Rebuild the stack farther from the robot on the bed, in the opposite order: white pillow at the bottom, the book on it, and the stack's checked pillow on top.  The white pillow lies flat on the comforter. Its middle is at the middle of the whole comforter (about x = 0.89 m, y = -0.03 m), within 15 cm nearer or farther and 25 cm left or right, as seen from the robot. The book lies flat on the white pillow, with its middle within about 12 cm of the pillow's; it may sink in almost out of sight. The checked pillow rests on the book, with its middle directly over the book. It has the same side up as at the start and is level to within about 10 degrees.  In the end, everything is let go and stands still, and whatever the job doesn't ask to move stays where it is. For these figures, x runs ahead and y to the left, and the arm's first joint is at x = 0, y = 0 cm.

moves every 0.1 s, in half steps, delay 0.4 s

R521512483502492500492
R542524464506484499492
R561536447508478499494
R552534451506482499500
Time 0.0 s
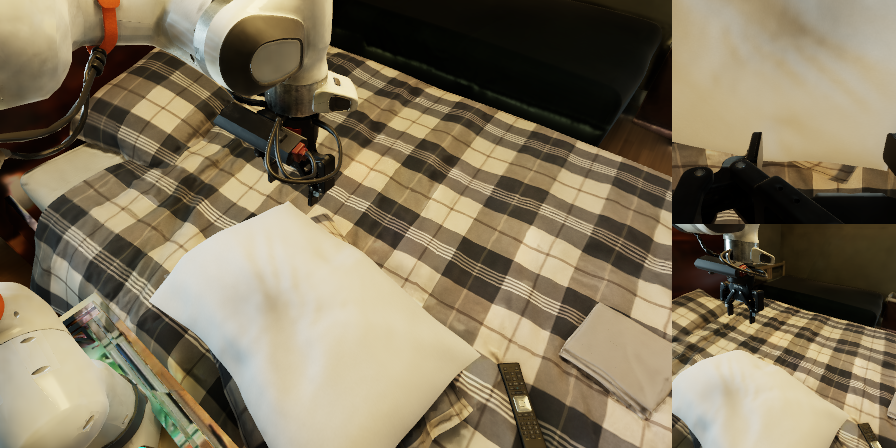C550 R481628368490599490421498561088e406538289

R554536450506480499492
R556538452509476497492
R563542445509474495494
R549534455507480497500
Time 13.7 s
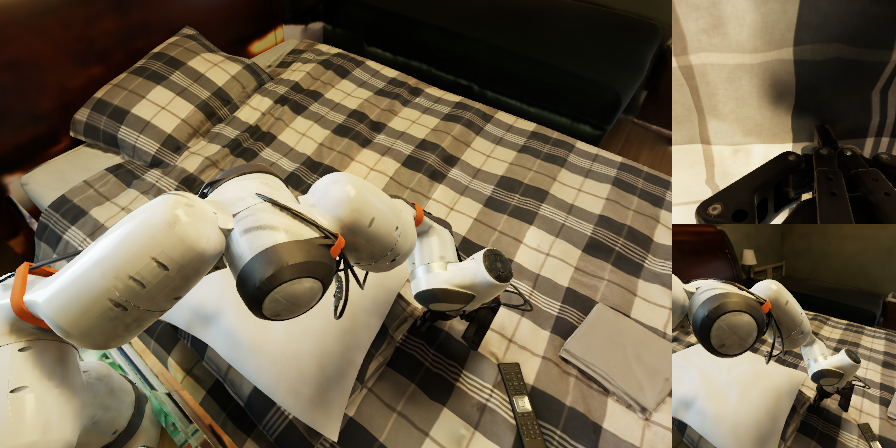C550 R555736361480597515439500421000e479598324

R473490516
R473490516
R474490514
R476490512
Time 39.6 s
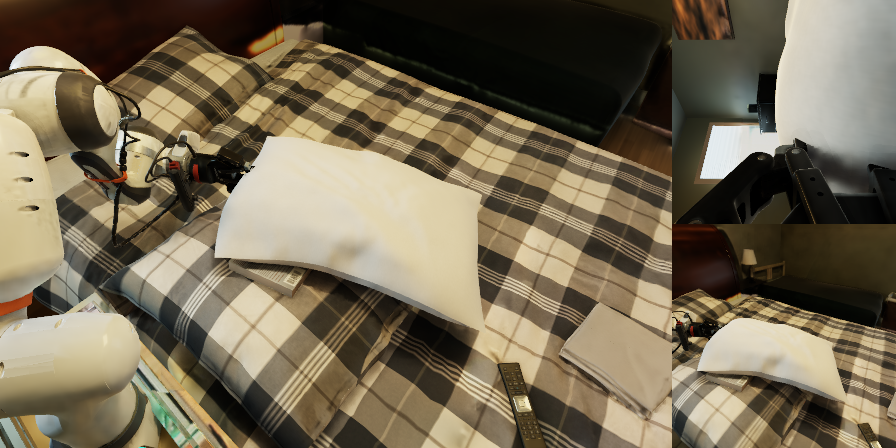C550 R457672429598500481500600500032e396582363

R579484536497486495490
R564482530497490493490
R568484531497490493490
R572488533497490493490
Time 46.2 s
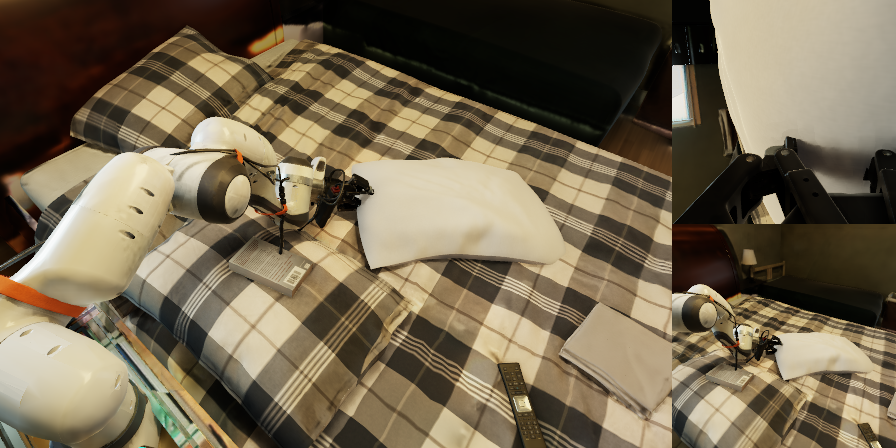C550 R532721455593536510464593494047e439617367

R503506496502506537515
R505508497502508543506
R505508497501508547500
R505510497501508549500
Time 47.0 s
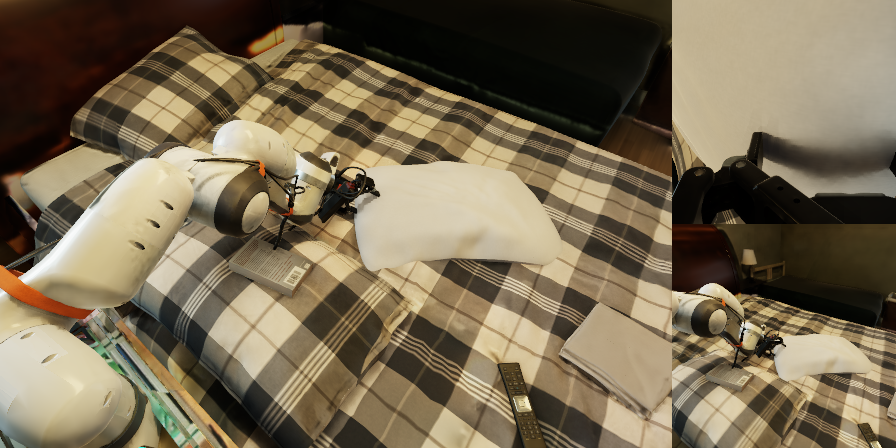C550 R529729455576565508436576488087e448616362

R421440474498502516480
R436414466494496525480
R452392458491492535466
R461382451488488541476
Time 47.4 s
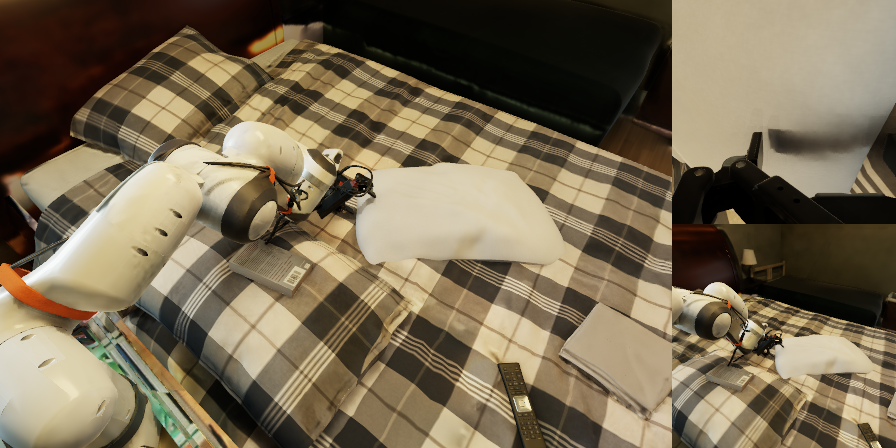C550 R523730457567573510428568486087e452613360

R462384448487484543469
R455390449487482545478
R449398450485482544469
R447402449481484544479
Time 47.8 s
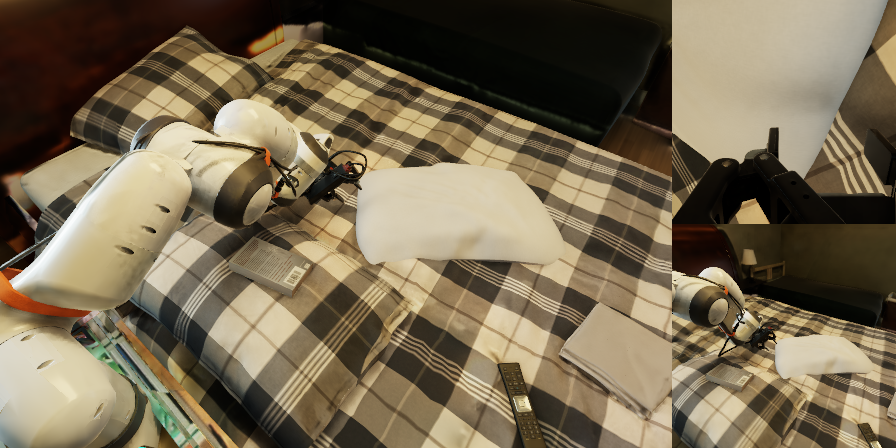C550 R514719459557581512422558479061e452601357

R445404451479484541466
R446404453479484541472
R458438457481492530481
R476472462485500518491
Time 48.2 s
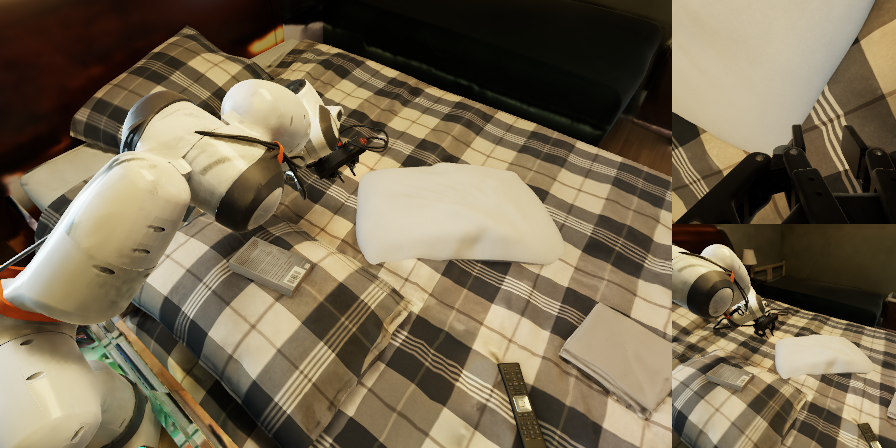C550 R510700458536592515415539465031e458588347

R487502468489506508500
R490518472491510505500
R494520473491512505500
R494518473491514503500
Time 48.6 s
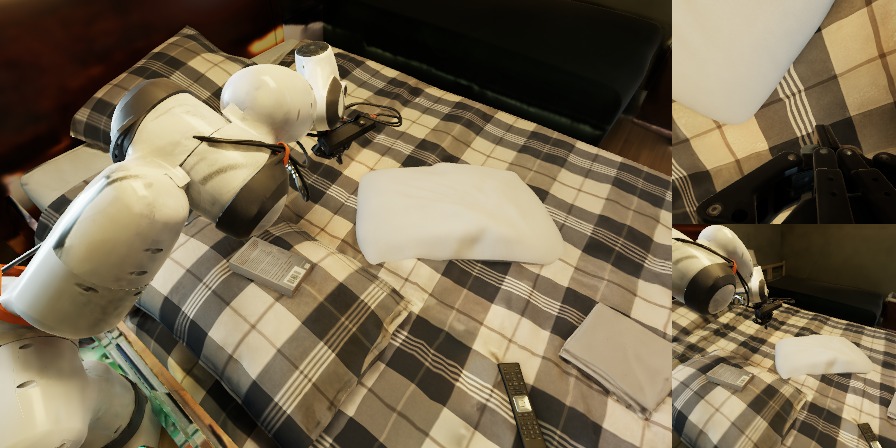C550 R504684456517598512415521452000e461581340

R497514477493512503500
R500510486496512501500
R501506492498508500500
hold
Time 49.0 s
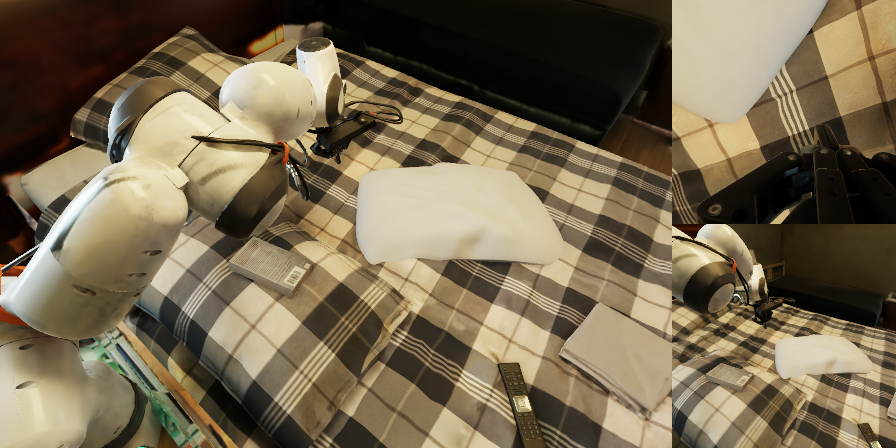C550 R502684454515598510415518450000e461580339

hold
hold
hold
hold
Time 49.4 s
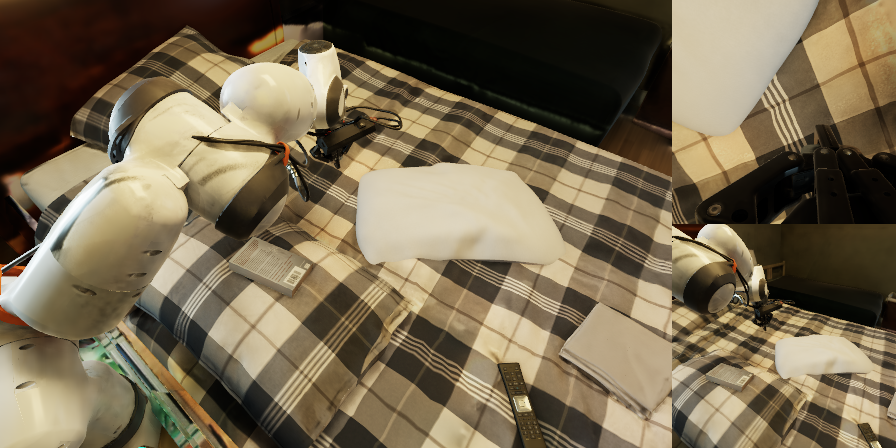C550 R502686452514599507413516454000e461580339

hold
R502496500
R504496501
R504496501
R504496501
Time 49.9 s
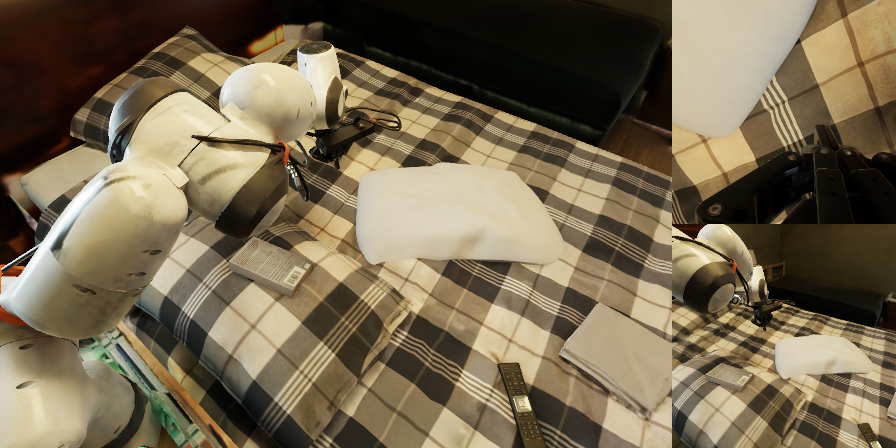C550 R502686452514599507412515454000e461580339

R504496501
R504496501
R502496502
hold
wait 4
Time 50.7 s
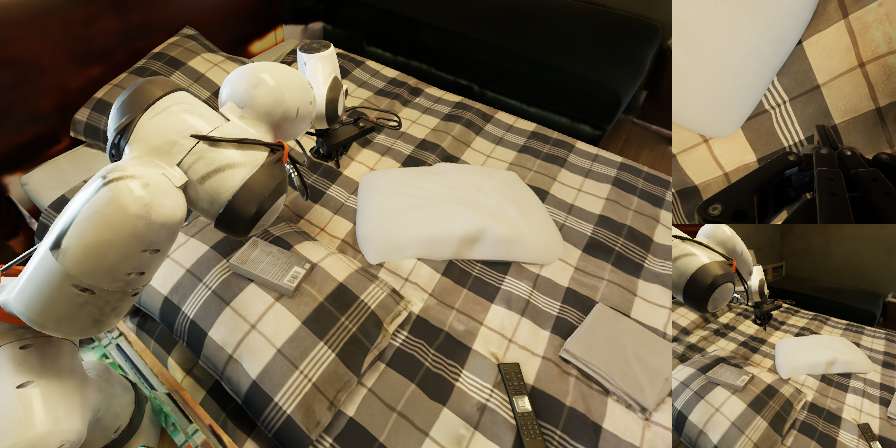C550 R502686452514599507412516454000e461580339

R486500474500510502500
R469498449502518502500
R453498424501526504500
R458496431501520504500
R454492420501522506500
R448490415501526506500
R440490406501528508500
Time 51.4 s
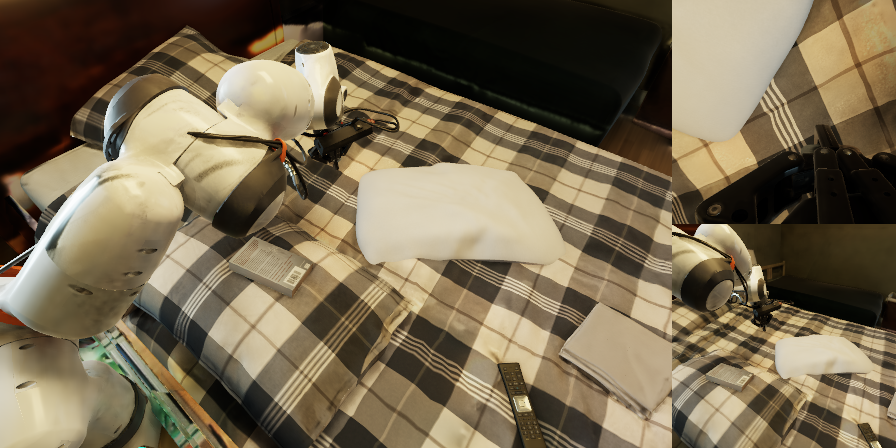C550 R501686450515599506410516459000e460578338

R447490423501522506500
R443490422503522507500
R439488420503526509500
R433490411503528509500
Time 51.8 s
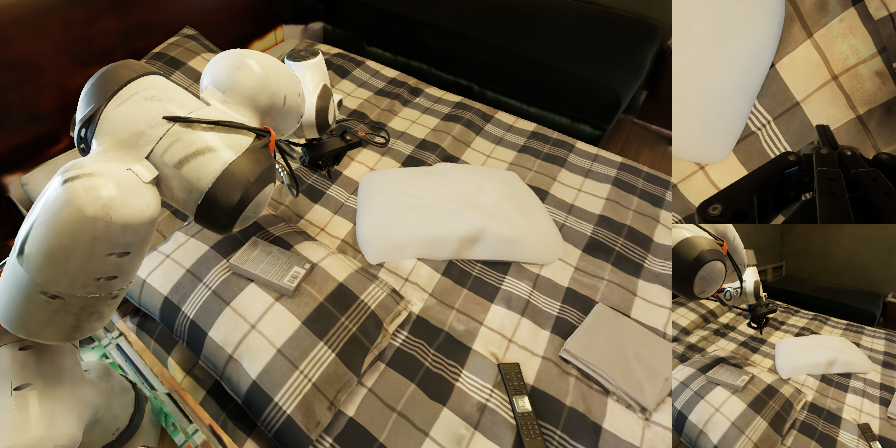C550 R496686440514599504406515470000e458571333

R444488429503522507500
R444486427503522507500
R439486424503524507500
R434486417503528507500
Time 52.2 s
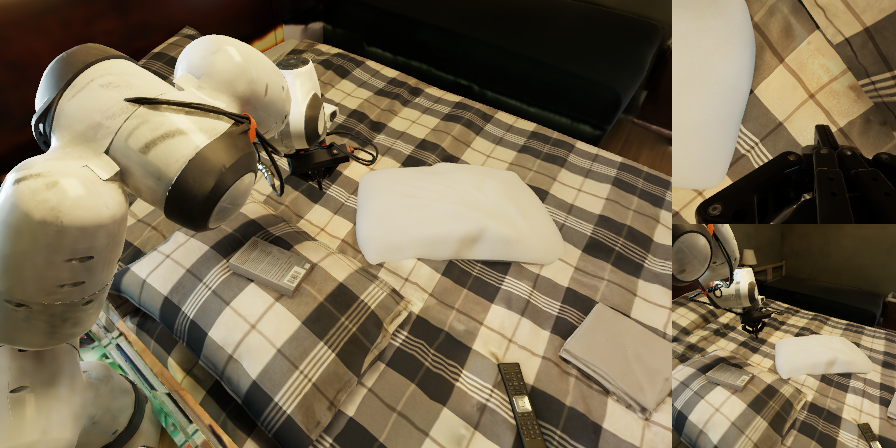C550 R490686430512599502402512482000e454563328

R446488433503520505500
R446486431503522505500
R443486426503524505500
R437486420503528505500
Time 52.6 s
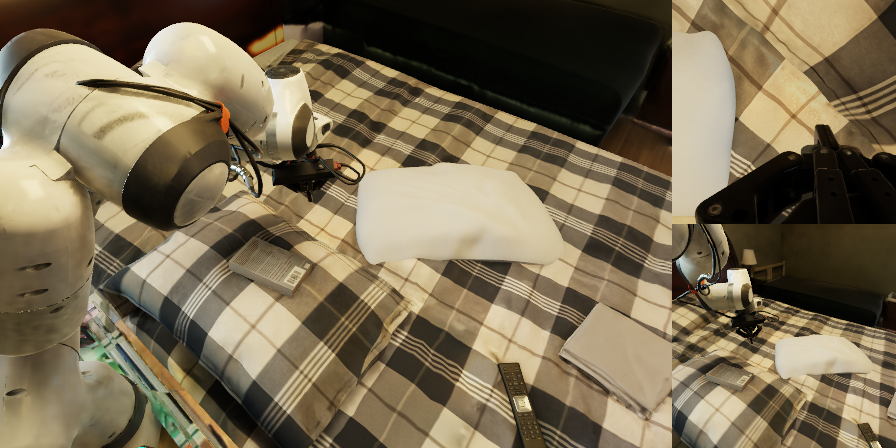C550 R484685420510600501401510494000e449557322

R449486436504520503500
R448484431502520502500
R446484429502524502500
R441484420502528502500
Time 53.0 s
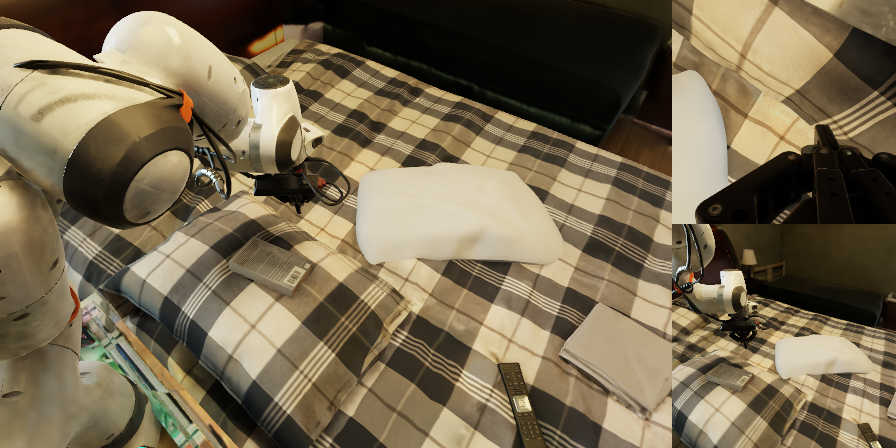C550 R477685410507600500400507506000e443551318

R453486438502520500500
R454486432502520498500
R452486430502520498500
R448488419502522500500
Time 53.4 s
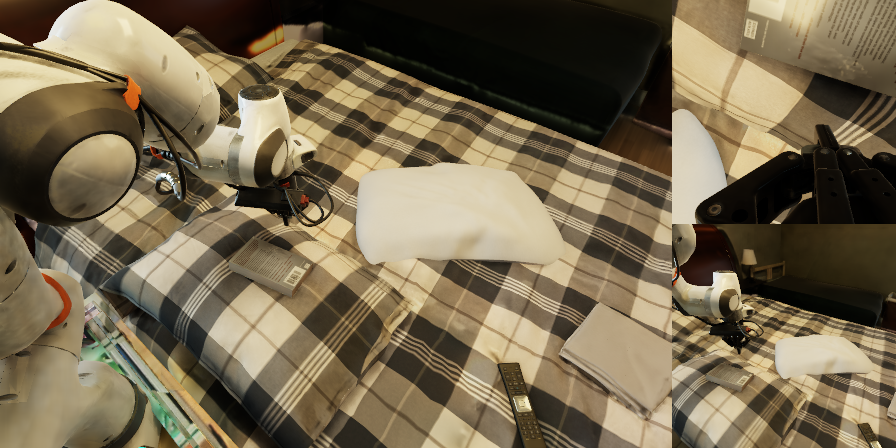C550 R471684400504600499402504519000e434546314

R461488435500514498500
R462488431501514496500
R458488431501516496500
R447490423500520498500
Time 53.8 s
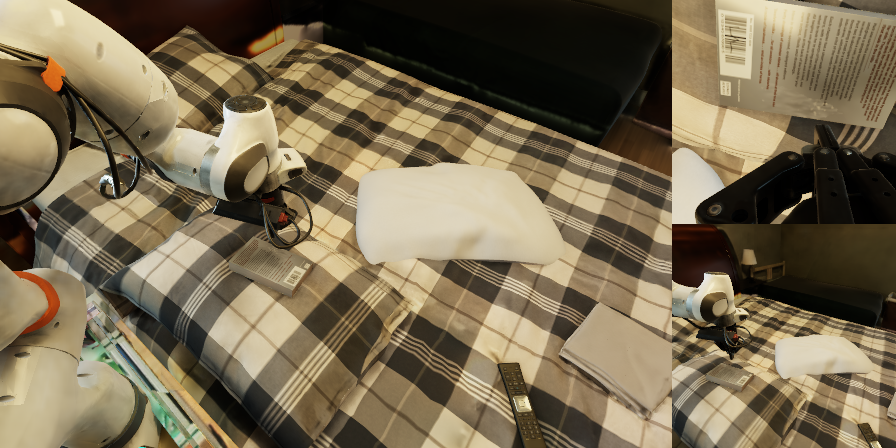C550 R464684390500600499406500533000e423542310

R460490441501512496500
R466512446501508496500
R467534452500506498500
R473536467
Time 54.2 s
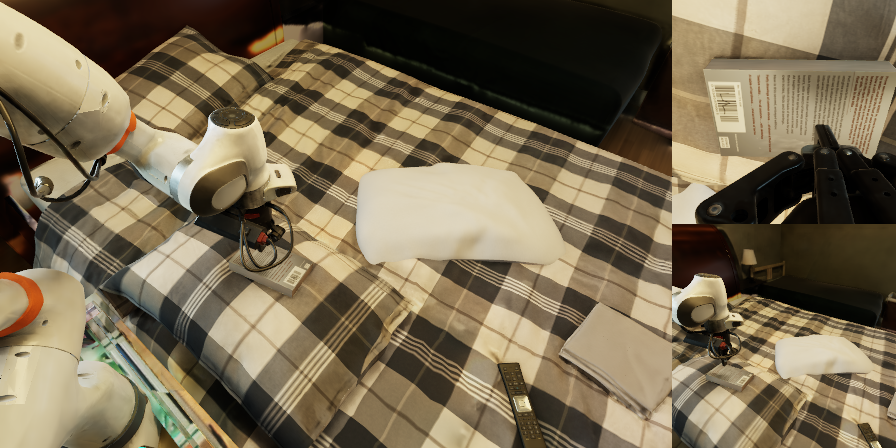C550 R458683380498600499411499545000e409540308

R477548480
R482552497
R481558507
R482548511
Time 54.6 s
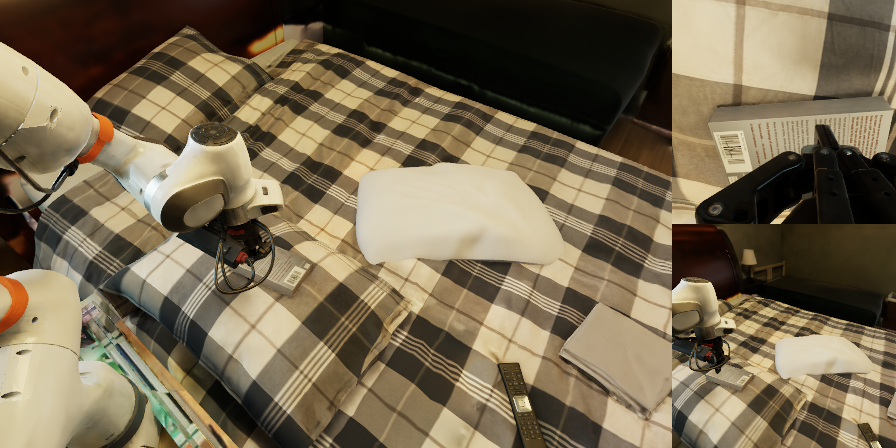C550 R454685371499600499415500552000e401539305

R482546513501496506500
R483540516501496504500
R485538516
R483534518
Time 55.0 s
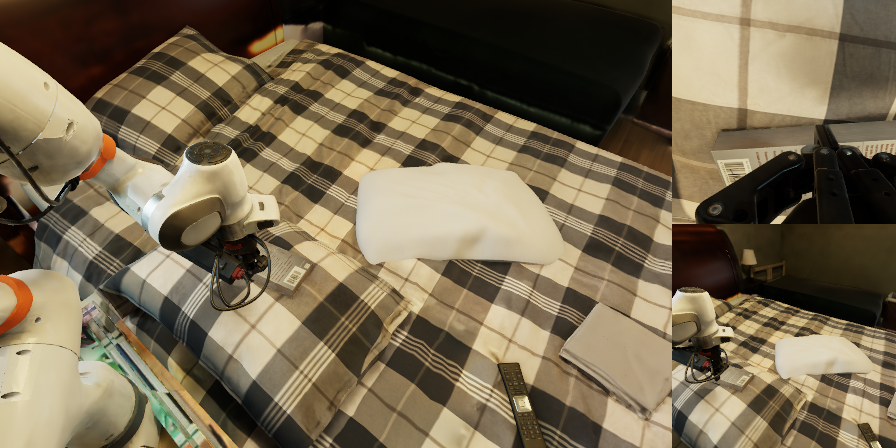C550 R453690367501600499415502553000e405539306

R483532518503498505500
R483530518503498505500
R483528518503496505500
R485524516503496505500
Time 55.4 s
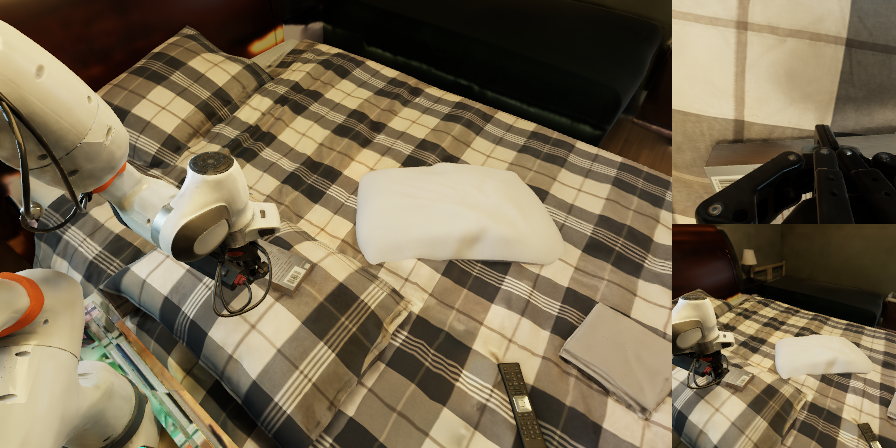C550 R453695367501600498415502553000e413540308

R487518518503498507500
R487512518503498505500
R488506523503496505500
R490504523504496503500
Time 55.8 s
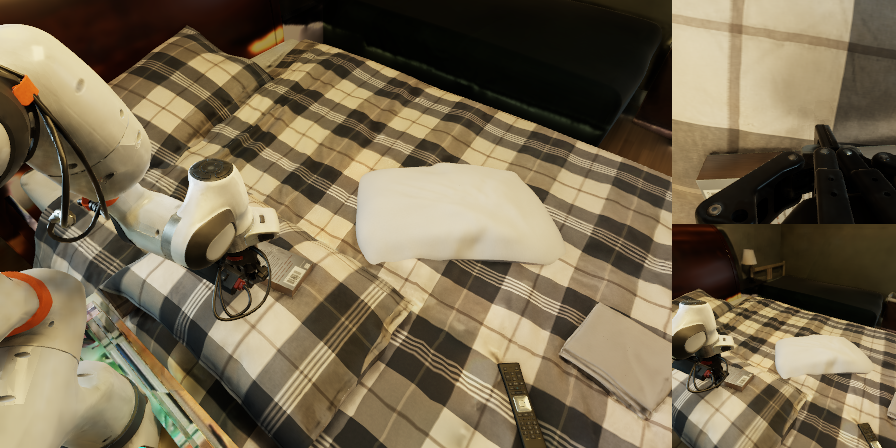C550 R452699367501600498415502553000e419541309

R490502523504496503500
R490502523504496503500
R491504521
R491504517
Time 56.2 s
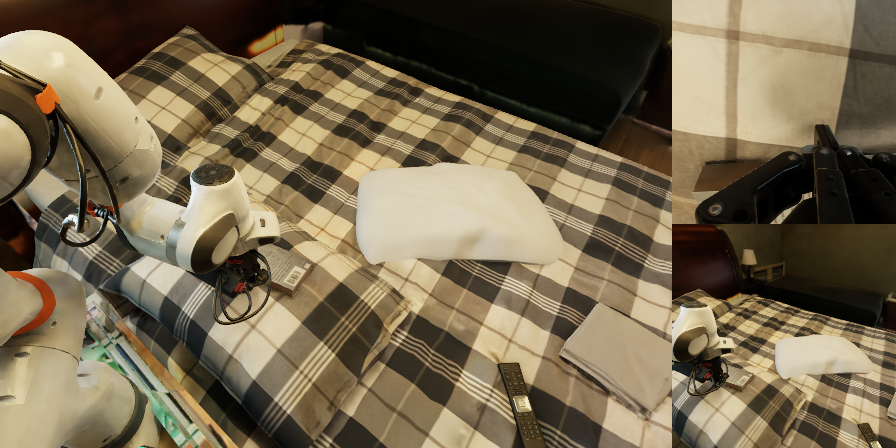C550 R452700366500600498415502553000e422541310

R492504513
R492502511
R495502509
R495502507
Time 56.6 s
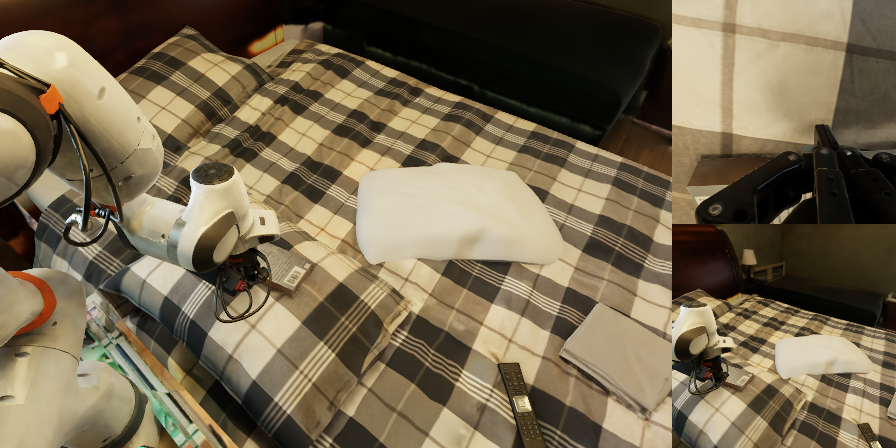C550 R452700367501600498415501552000e423541310

R495502505
R495502503
R496502501
R496502499
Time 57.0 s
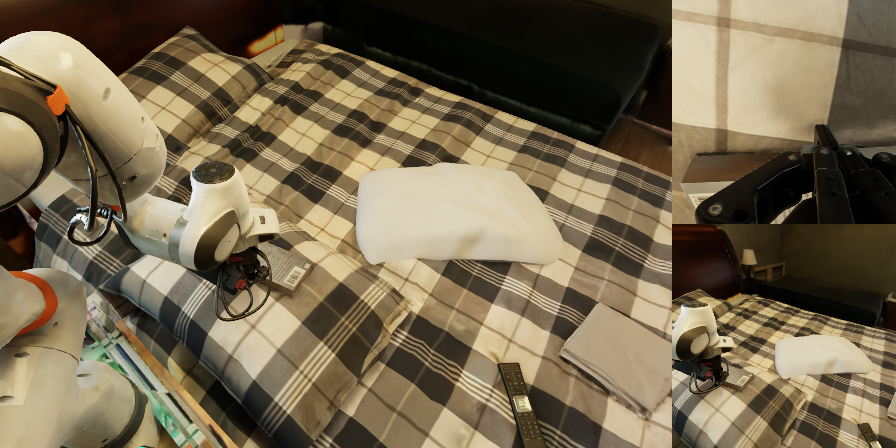C550 R451700368500600499414501552000e424542310

hold
hold
hold
R507502509
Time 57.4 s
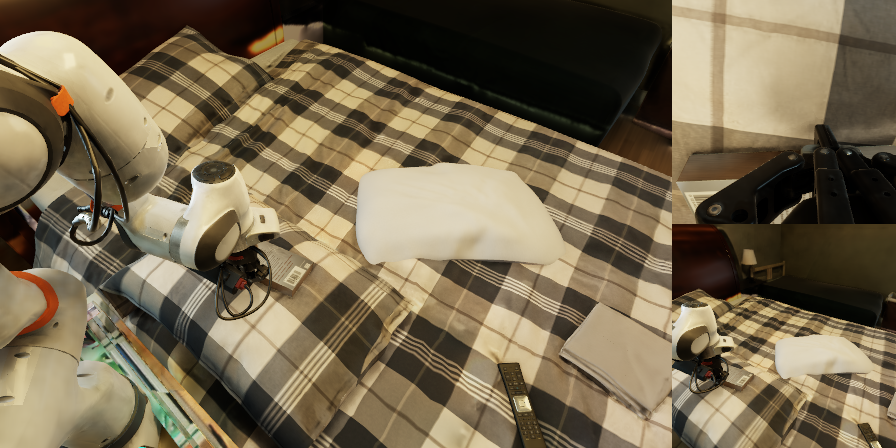C550 R451700369500600499414500552000e424542310

R515504519
R527506536
R539508550
R547510566
R552514573
R550520568495500505500
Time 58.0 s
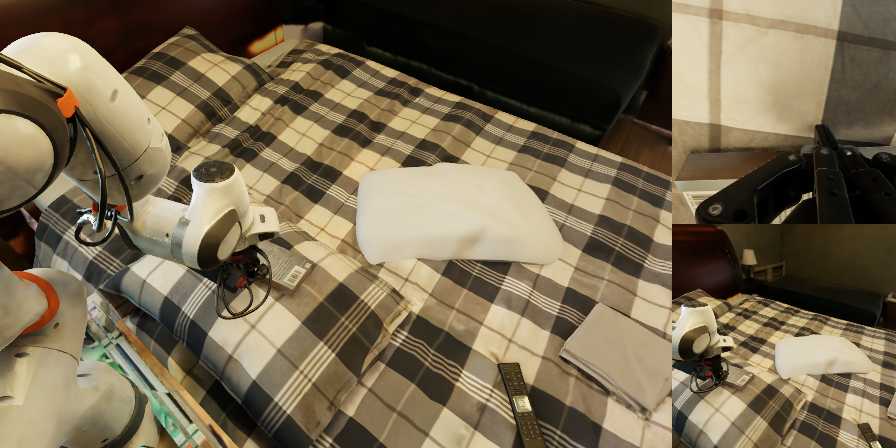C550 R451701370500600500414500552000e426542310

R551520562493500503500
R552518559492500501500
R552516557492500499500
R550516554492500497500
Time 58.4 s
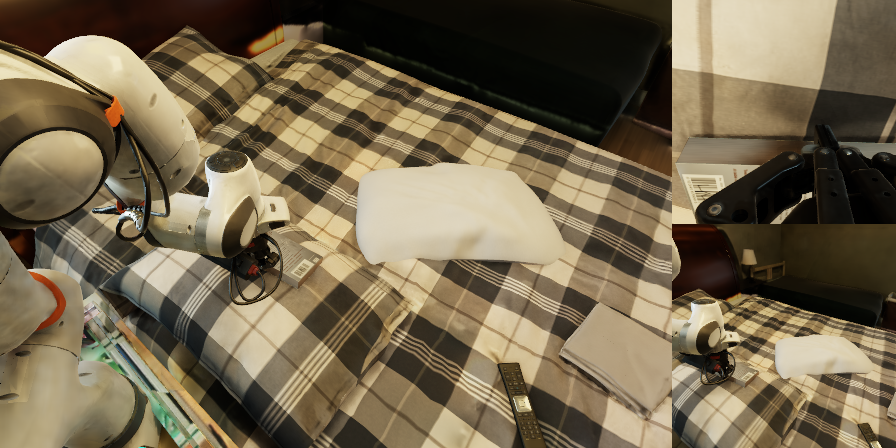C550 R456701380500600502414499552000e433545313

R553516553492500497500
R551516548492502497500
R550516544492504497500
R549514540491508495500
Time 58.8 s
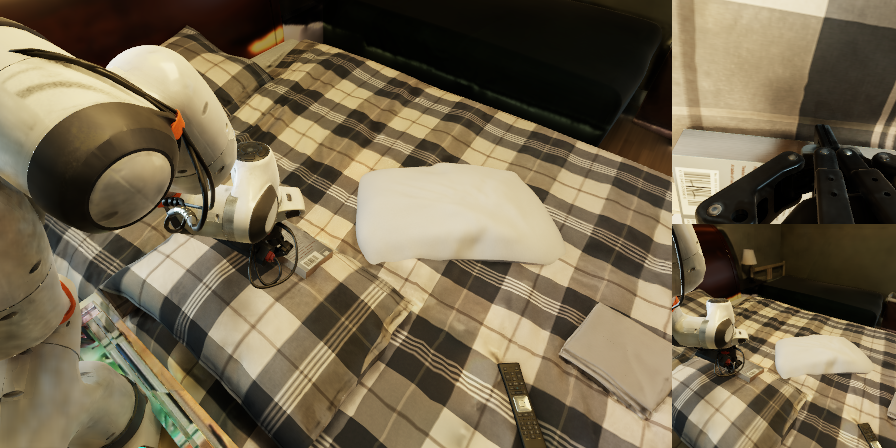C550 R462704390497600503415496552000e443551317

R547512536491510495500
R546510531491512495500
R543508525491510495500
R540506518491508495500
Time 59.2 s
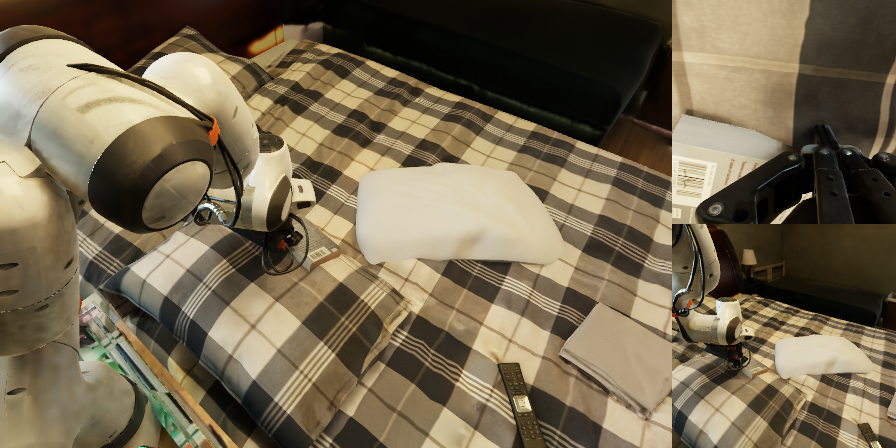C550 R467706398497600503416496554000e448556321

R533504507491504495500
R530502503491504495500
R528500500491504495500
R528500500491504495500
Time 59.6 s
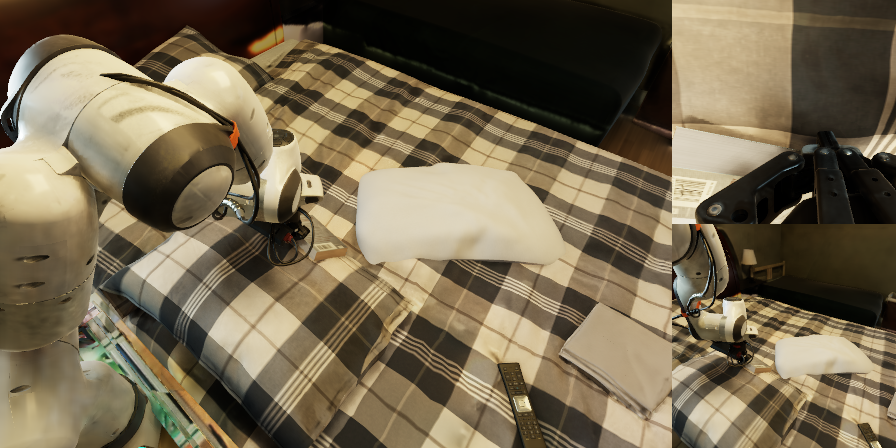C550 R471708405497600503419496559000e452560325

R528500500491504495500
R528500500491504495500
R525500498491504495500
R521498493491502495500
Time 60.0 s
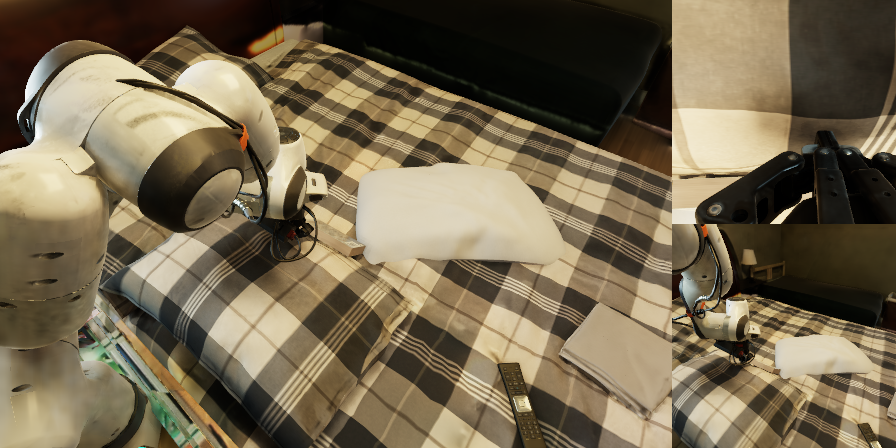C550 R473709408497600503421496561000e453562326

R518496489491500495500
R516496486491500495500
R517496484491498495500
R517496484491498495500
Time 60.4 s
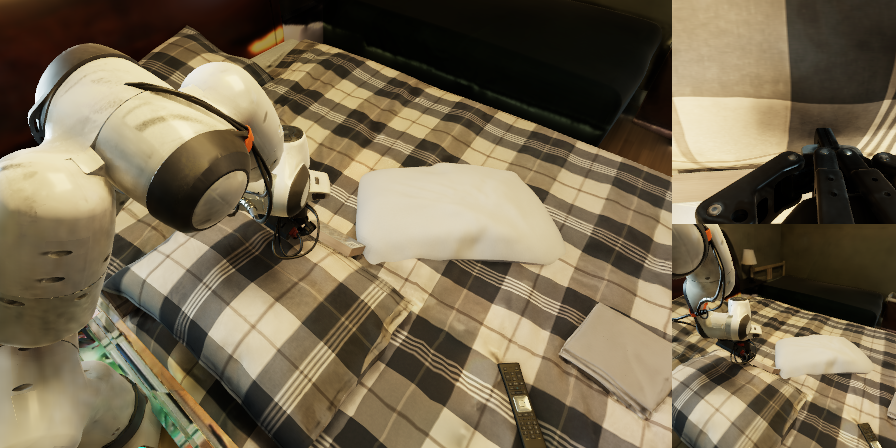C550 R474710410497600503423496563000e454563328

R514494486493498495500
R510494485494500497500
R508494487
R504494488
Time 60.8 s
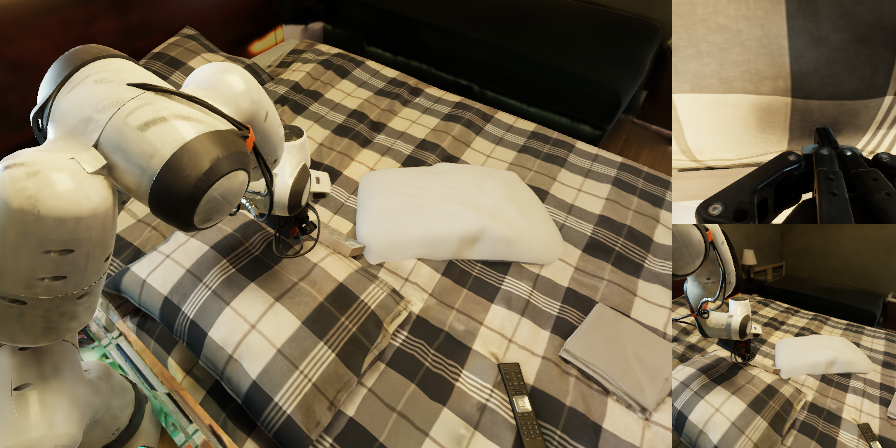C550 R475710410497600502423496563000e454563328

R501494492
R497494495
R494494499
R494496499
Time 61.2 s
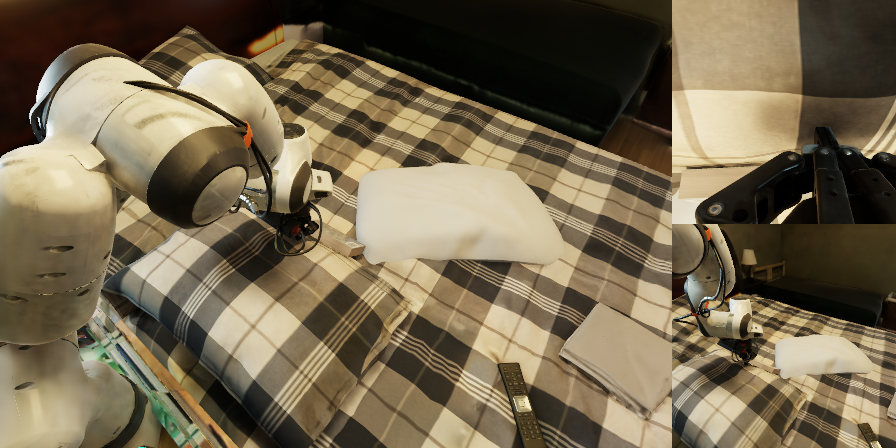C550 R477710409498600500423499563000e453563329

R494496499
R496498499
hold
hold
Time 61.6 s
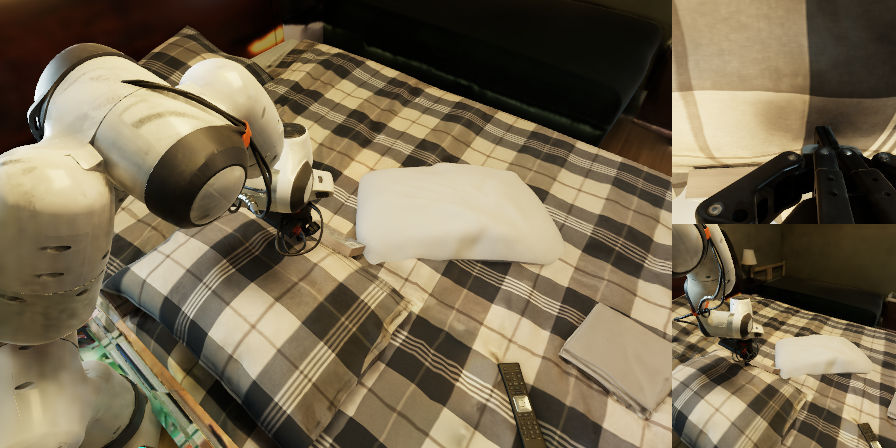C550 R477710408499600499423500564000e453563329

hold
R497500504
R497500504
R497500504
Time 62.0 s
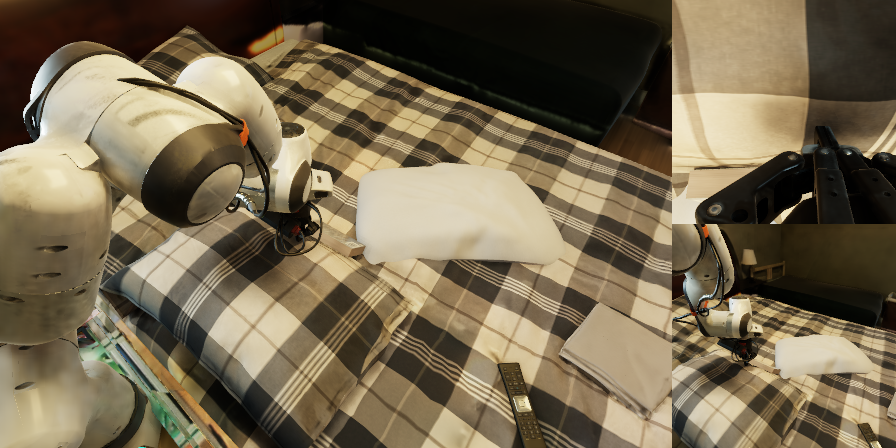C550 R477709408499600499423500563000e453563328

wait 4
R525498520
R549496538
R571494553
R564500546
R567508549
R571514553495498505500
R580516561495498505500
R565518552495498505500
R564530556497498506500
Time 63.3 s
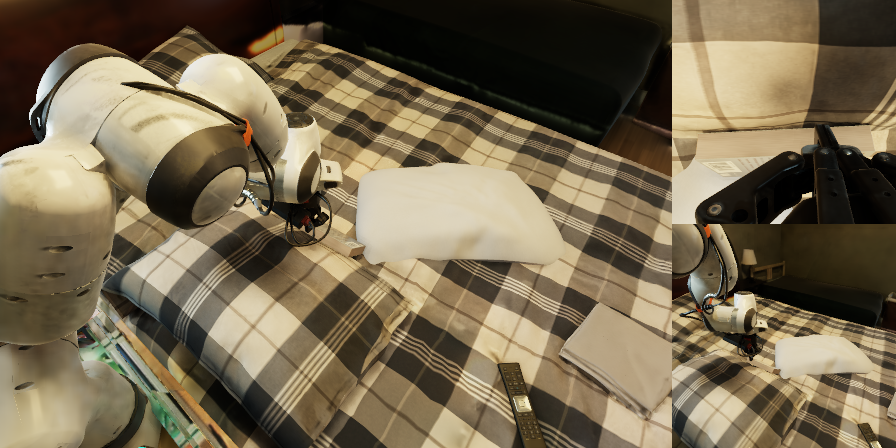C550 R484706414501600501423500564000e454564329

R564538560495496505500
R571544568495496505500
R556542555495498505500
R557558553495498505500
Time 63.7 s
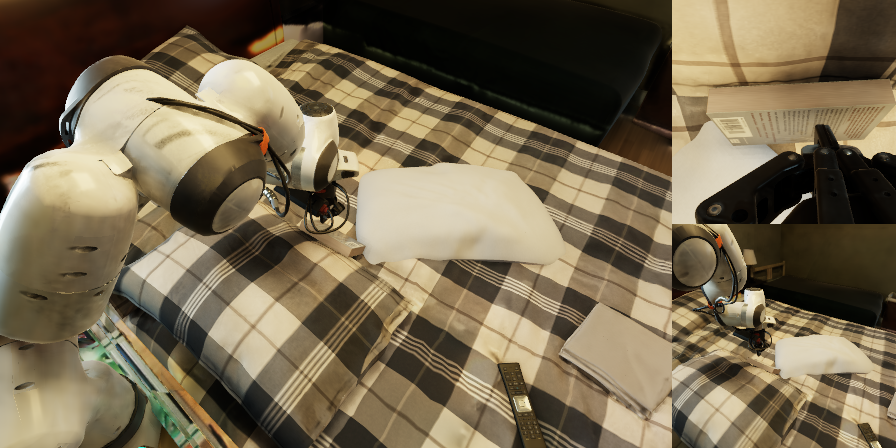C550 R494704420501600501423500564000e458569331

R555572553495498503500
R560584558495498503500
R548574546495498503500
R539588534493498503500
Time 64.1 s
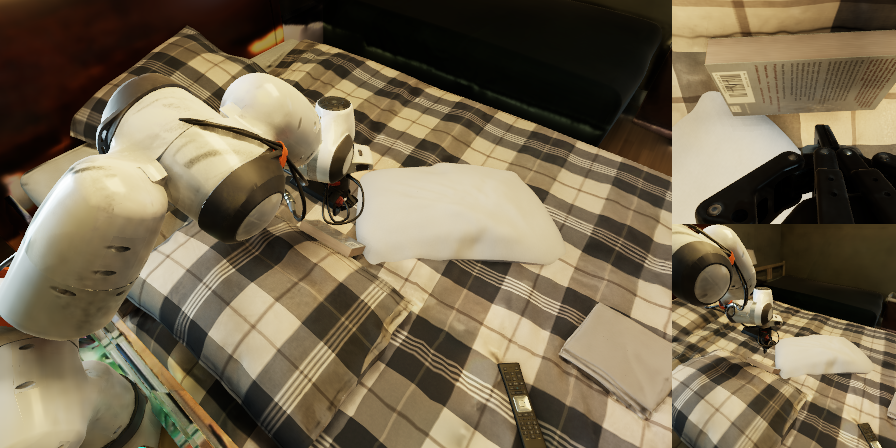C550 R502706428501600501423500564000e462577335

R531600523493498503500
R524614514494498501500
R517624507494498501500
R510620498494498501500
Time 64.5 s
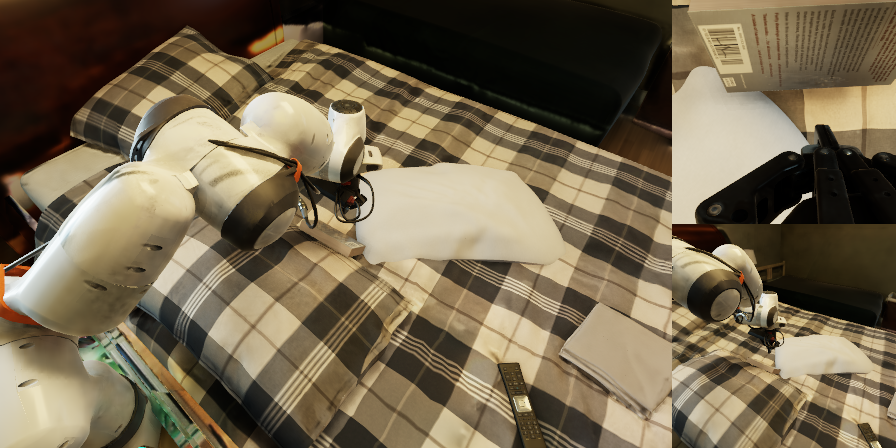C550 R508713435500600502423499564000e464587340

R507610495
R502582486
R497556477
R493534469499496496500
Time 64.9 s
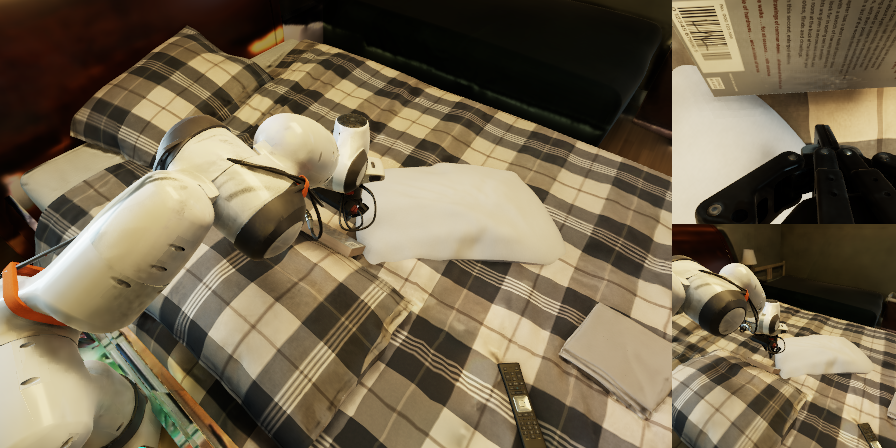C550 R509725436498600500423498564000e466597344

R486524461497496495500
R479518452
R476512444
R474510435
